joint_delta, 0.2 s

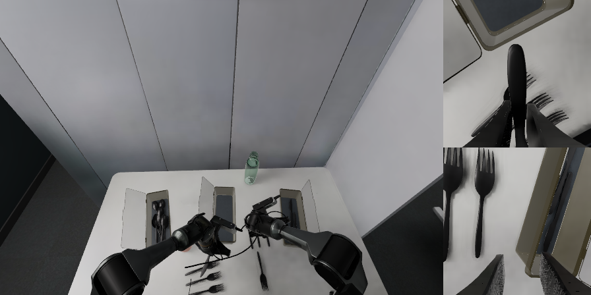R joints 42 104 -60 -32 64 49, 283 -197 110, 22 -45 -87, 14 -86 48, 29. L joints -47 98 -62 -6 52 -16, 212 56 115, 2 -10 -99, -45 -89 8, 9. Camera -62 36 976, 68 -4 -73, -5 -100 1

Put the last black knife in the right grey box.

R654412545518489599501 L529557453409484263491
